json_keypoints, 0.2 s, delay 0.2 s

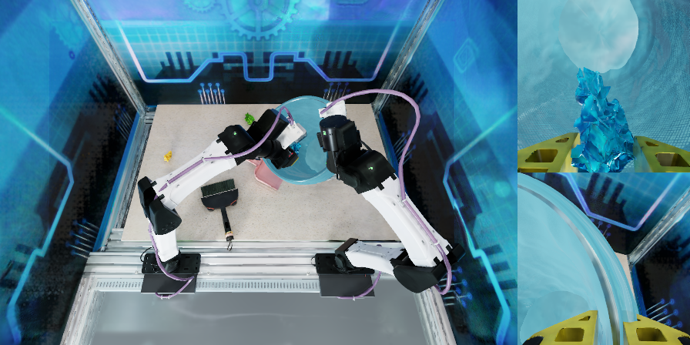R 304 -232 407, 90 -24 -36, -7 -90 43, 8. L 279 -99 301, 35 -58 -73, -84 -55 4, 28. Camera -171 -9 967, 50 1 -87, 0 -100 -1
{"right": {"points": [195.5, -203.2, 449.8, 304.9, -218.9, 401.0, 303.0, -244.5, 413.3]}, "left": {"points": [237.1, -29.3, 388.9, 258.9, -112.7, 302.0, 299.4, -86.2, 300.2]}}

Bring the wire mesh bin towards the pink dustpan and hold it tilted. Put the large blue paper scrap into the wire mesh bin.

{"right": {"points": [196.5, -202.0, 448.9, 305.5, -221.6, 401.5, 304.2, -239.5, 410.3]}, "left": {"points": [258.7, -62.7, 369.5, 290.7, -147.7, 287.9, 327.6, -121.8, 287.8]}}
